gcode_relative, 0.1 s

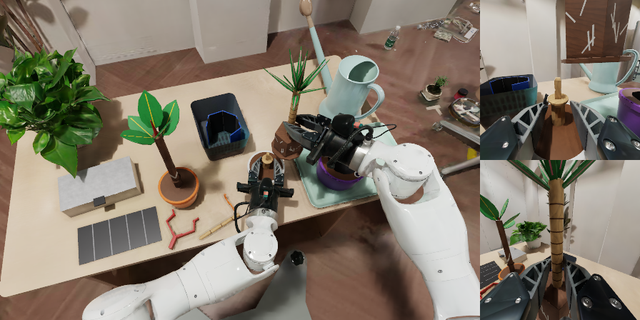R 481 -202 263, 73 66 -15, 67 -74 -2, 17. L 481 -156 94, 94 -34 -9, -34 -94 0, 36. Camera 104 0 817, 48 -10 -87, -20 -98 0

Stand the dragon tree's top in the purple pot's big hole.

T1 G91 G1 X0.7 Y-16.2 Z-4.2 A-0.8 B1.2 C-2.4 S0.0
T2 G91 G1 X0.0 Y0.0 Z0.0 A0.0 B0.0 C0.0 S35.8
